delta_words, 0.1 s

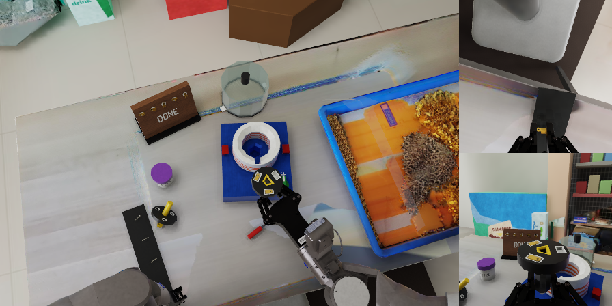R 73 840 249, -59 -1 81, 81 0 59, 20. L -125 954 21, 7 100 -4, -85 4 -53, 12. Camera 985, 0 93 36, 100 0 0

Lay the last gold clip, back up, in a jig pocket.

R right 0 close 20 L up 2 away 14 tipnear 3 ccw 8 tipright 4 close 8
